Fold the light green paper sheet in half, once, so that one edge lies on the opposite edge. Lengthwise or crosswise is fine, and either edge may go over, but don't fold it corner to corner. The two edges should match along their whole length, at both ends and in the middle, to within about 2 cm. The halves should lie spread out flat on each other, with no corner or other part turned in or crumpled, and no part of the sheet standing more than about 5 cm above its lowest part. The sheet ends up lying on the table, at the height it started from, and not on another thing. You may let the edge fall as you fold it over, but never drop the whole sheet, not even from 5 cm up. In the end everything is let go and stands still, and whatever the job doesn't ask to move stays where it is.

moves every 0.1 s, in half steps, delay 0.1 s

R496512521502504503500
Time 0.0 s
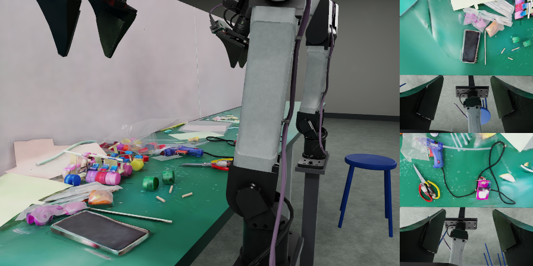C511 R530498535459589518541501591087 L457496375457588521542499591087

R491522542506508506500
R488536564509512511489
R484538578513514515489
R479532581517514518493
R476524583522512522493
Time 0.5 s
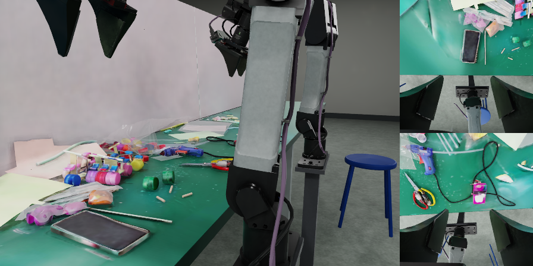C511 R529507544460589522549501587076 L457496375457588521542499591087

R474520584523510524493
R477520585523510524500
R477518585524510526493
R474520584524510526493
R473520582523510524500
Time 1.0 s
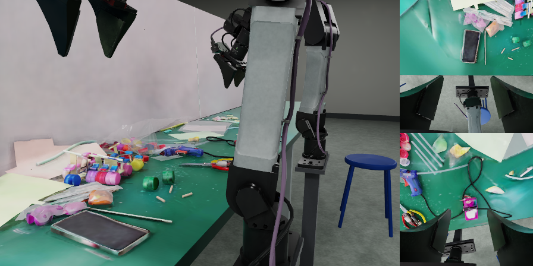C511 R527518560456583534559498581063 L457496375457588521542499591087

R470520584523510524492
R469524587523512524493
R469534587520512523500
R470542588517514522493
R471542590517516522493
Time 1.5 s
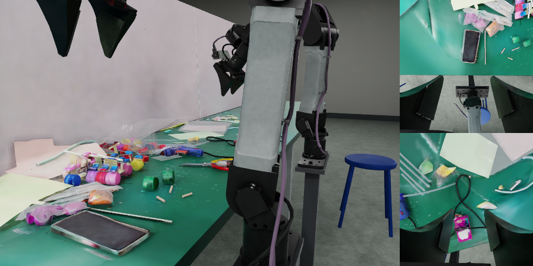C511 R525526574452575546565495575054 L457496375457588521542499591087

R471538590517516522495
R473538589518518524492
R474540591520518523493
R477540589520518523500
R477538589519518521493
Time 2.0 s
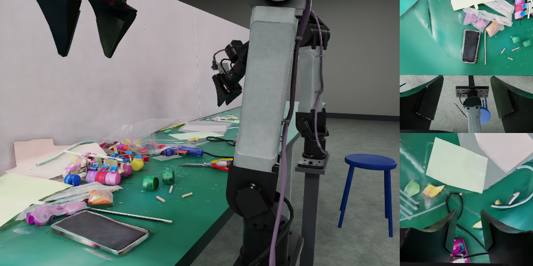C511 R521536586450567554572497570043 L457496375457588521542499591087

R480532583519518521493
R483524576520518519495
R489520566518516515500
R492510555514514513500
R496508546513512511500
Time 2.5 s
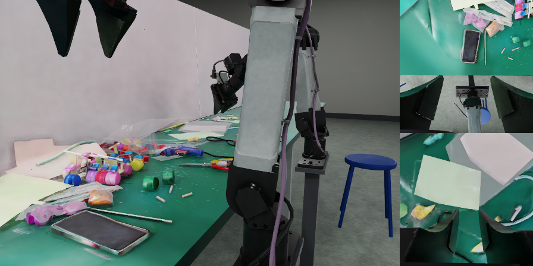C511 R517545598449559563577499564036 L457496375457588521542499591087

R498508540510512510500
R500510537509512508500
R503514533508512507500
R503514530506510506500
R505514529506510506500
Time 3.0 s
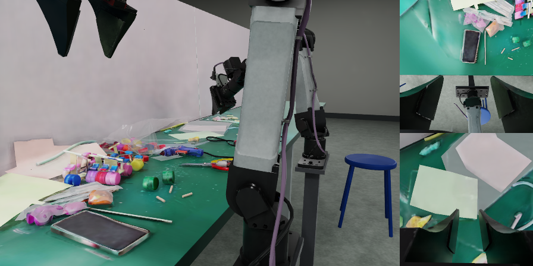C511 R516547602449554567579500561036 L457496375457588521542499591087

R505516529506510506500
R504512528506510506500
R506508522505508504500
R505506518505508504500
R506504515504506502500
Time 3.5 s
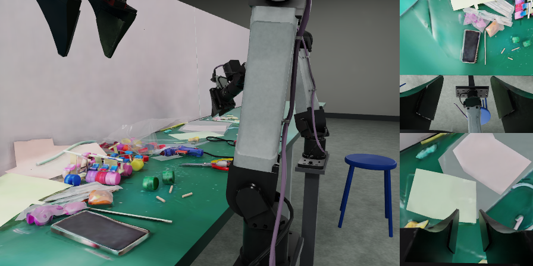C511 R516549605449553568580500560036 L457496375457588521542499591087

R508504514504506502500
R507506512503506501500
R507506512503506501500
R507508512503506501500
R507506512503506501500
R507508512503506501500
R507506512503506501500
R507506512503506501500
R507506512503506501500
R507506512503506501500
R507506512503506501500
R506508510
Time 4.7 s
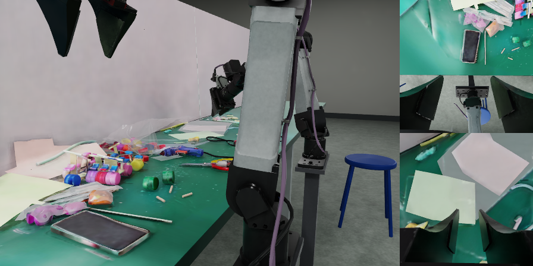C511 R516548605450552569581500559036 L457496375457588521542499591087

R506506506
R504504502
hold
hold
hold
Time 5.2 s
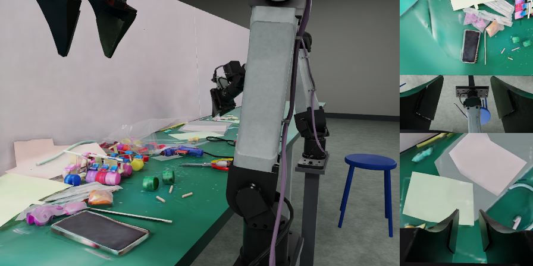C511 R517549606451551570582500557036 L457496375457588521542499591087

R503522510
R504542519
R504566523
R503572521
R497550515
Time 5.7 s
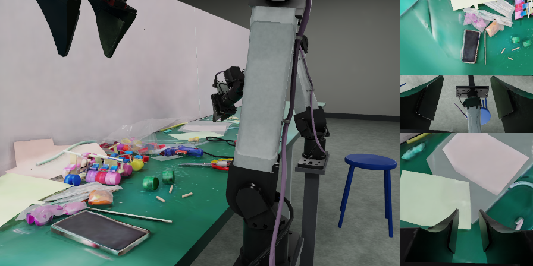C511 R519559609453553570583500555036 L457496375457588521542499591087

R492532514505496504500
R488520511507496505500
R489522509505496504500
R491524505504496502500
R493522504
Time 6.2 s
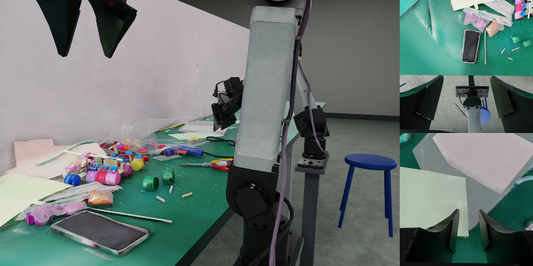C511 R518566611453552571584500555036 L457496375457588521542499591087

R495514503
R494512501
R494514501
R495520499
R495526496
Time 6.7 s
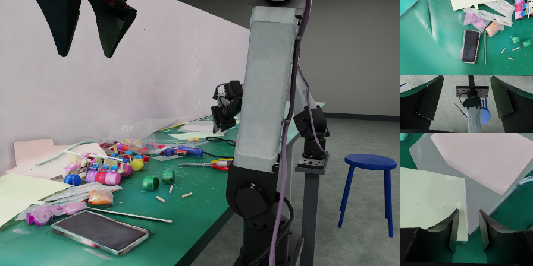C511 R518568613453550573584499555036 L457496375457588521542499591087

R496524493497496499464
R500524491495494499464
R500524488494496497482
R502524487494496497492
R502524487493496495492
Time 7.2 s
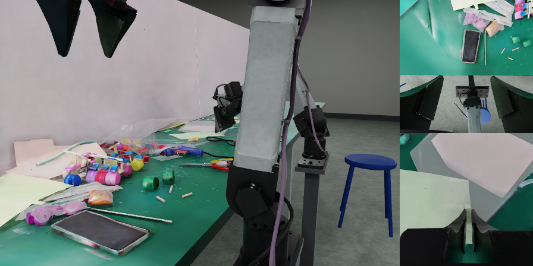C511 R517568613452548574584500555008 L457496375457588521542499591087

R502524487493496495492
R502524487493496495492
R502524487493496495492
R502524487493496495492
R502524487493496495492
R502524487493496495492
R502524487493496495492
R500522488494496497492
R503522489494496497492
R503522489494496497492
R503520489494496497492
R503520489494498497492
R503520489494498497492
R503520489494498497492
R503522489494498497492
R503520489494498497492
R503520489494498497492
R504520491494498497492
R498472492503498485492
R491426496514500472492
R482396492519500457492
R476364491524500449492
R462344490530500448492
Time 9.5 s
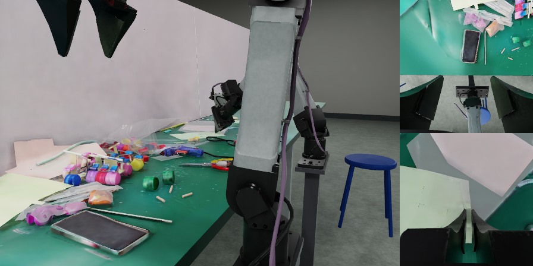C511 R517567611458554573582489556008 L457496375457588521542499591087

R471354502531502466492
R472350504534504467492
R469362497534504462492
R453354494538504458492
R437360485540502457492
